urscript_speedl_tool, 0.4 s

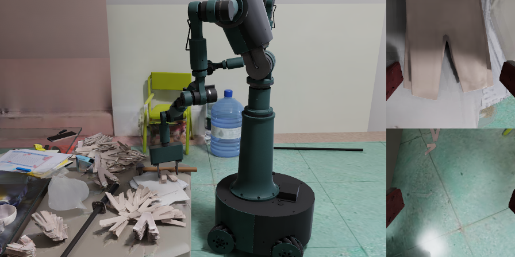R -47 747 2518, -49 85 19, 35 0 93, 86. L -118 898 1842, 6 100 -3, 96 -5 27, 76. Base. Head 32 64. Camera 942, 0 34 94, 100 0 0

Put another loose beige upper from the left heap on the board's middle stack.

speedl(in_tool([0.000, 0.000, 0.000, 0.00, 0.00, 0.00]), a=5) # right
rq_move(0) # right
speedl(in_tool([0.005, -0.001, -0.002, 0.00, 0.01, 0.00]), a=5) # left
rq_move(0) # left
set_base([0.000, 0.000, 0.000])
set_head([0.00, 0.00])
